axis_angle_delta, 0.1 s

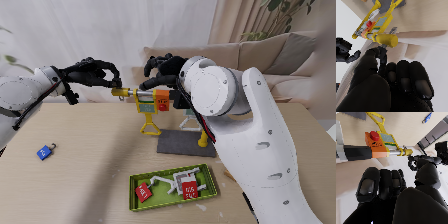R 534 51 361, 8 86 -50, -100 9 0, 44, tips -23 -122 204, -1 -180 209, -4 -123 119, -5 -129 104, 21 -117 96. L 585 160 336, -10 -95 -29, 99 -10 -2, 10, tips -7 147 200, 9 158 186, -4 127 108, 4 136 94, 15 128 80. Camera 162 -9 622, 70 1 -72, 0 -100 -1

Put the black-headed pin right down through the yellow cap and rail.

right position: 0.0 0.0 0.0; rotation: -0.71 0.49 -0.51 0.1; gripper: 4.6; thumb: 0.1 0.0 0.0; index: 0.0 0.1 0.0; little: 0.0 0.0 0.0
left position: 0.0 0.0 -1.1; rotation: -0.16 0.98 -0.09 0.2; gripper: 0.0; thumb: 0.0 0.0 0.0; index: 0.0 0.1 0.0
